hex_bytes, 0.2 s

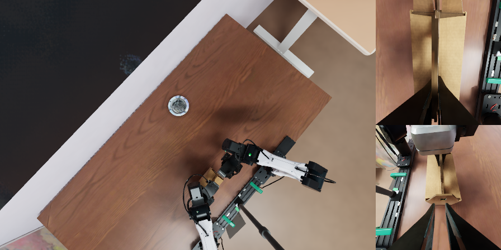R 162 1201 -73, -48 66 -57, -74 3 67, 20. L 71 1220 -168, 19 95 23, 76 1 -65, 5. Camera 1345, -1 99 13, 100 1 0

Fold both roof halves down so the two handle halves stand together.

80C8057F67F97FD7F2CA3800800800800800800FFF
